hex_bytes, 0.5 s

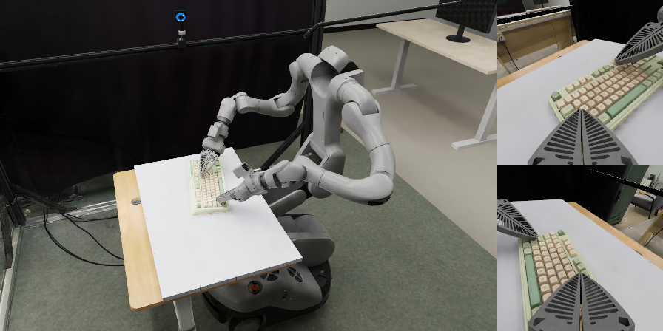R -204 991 1390, -34 61 -71, -94 -17 30, 0. L -120 1008 1231, -75 60 29, 43 11 89, 0. Camera 1074, 0 56 83, 100 0 0

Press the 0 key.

7397C9846800800800FFF7D2808802800800800FFF
